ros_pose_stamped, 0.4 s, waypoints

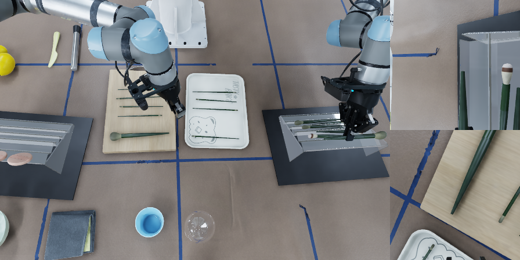R 462 -10 88, 11 19 -98, -88 -44 -18, 36. L 588 498 148, 57 2 -82, -82 -4 -57, 11. Camera 847 -13 808, -40 8 -91, 6 100 6
right_pose: {position: {x: 0.4618, y: -0.0099, z: 0.0880}, orientation: {x: -0.850, y: 0.516, z: 0.004, w: 0.109}}
right_gripper: {position: 0.0357}
left_pose: {position: {x: 0.5878, y: 0.4981, z: 0.1476}, orientation: {x: -0.689, y: 0.659, z: -0.211, w: 0.215}}
left_gripper: {position: 0.0113}

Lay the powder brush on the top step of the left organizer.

right_pose: {position: {x: 0.5126, y: -0.1060, z: 0.0557}, orientation: {x: -0.718, y: 0.696, z: -0.001, w: -0.003}}
right_gripper: {position: 0.0359}
left_pose: {position: {x: 0.5878, y: 0.4979, z: 0.1477}, orientation: {x: -0.689, y: 0.660, z: -0.211, w: 0.215}}
left_gripper: {position: 0.0000}
